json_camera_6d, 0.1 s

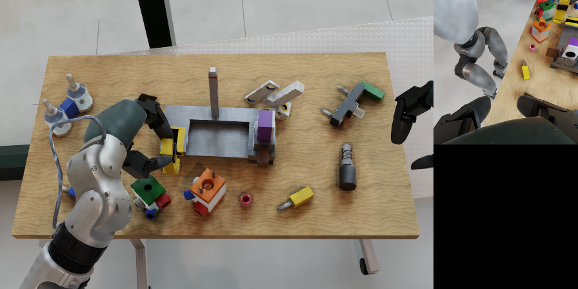R 241 7 612, -57 64 51, -35 -76 55, 32, tips -27 57 124, -25 96 121, -53 37 50. L -72 6 703, 71 35 61, 5 -89 46, 25, tips 18 65 118, 21 98 117, 49 35 46. Camera 803, -3 -46 -89
{"right": {"position": [0.241, 0.007, 0.612], "rotation": [-0.740, -0.136, -0.659, -0.351, -0.758, 0.550], "gripper": 0.032, "thumb": [-0.027, 0.057, 0.124], "index": [-0.025, 0.096, 0.121], "middle": [-0.053, 0.037, 0.050]}, "left": {"position": [-0.072, 0.006, 0.703], "rotation": [-0.699, 0.296, 0.651, 0.051, -0.888, 0.458], "gripper": 0.025, "thumb": [0.018, 0.065, 0.118], "index": [0.021, 0.098, 0.117], "middle": [0.049, 0.035, 0.046]}}

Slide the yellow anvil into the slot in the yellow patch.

{"right": {"position": [0.241, 0.007, 0.612], "rotation": [-0.740, -0.136, -0.659, -0.351, -0.758, 0.550], "gripper": 0.038, "thumb": [-0.027, 0.057, 0.124], "index": [-0.025, 0.096, 0.121], "middle": [-0.053, 0.037, 0.050]}, "left": {"position": [-0.073, 0.003, 0.707], "rotation": [-0.695, 0.299, 0.654, 0.048, -0.888, 0.457], "gripper": 0.000, "thumb": [0.018, 0.065, 0.118], "index": [0.021, 0.098, 0.117], "middle": [0.049, 0.035, 0.046]}}
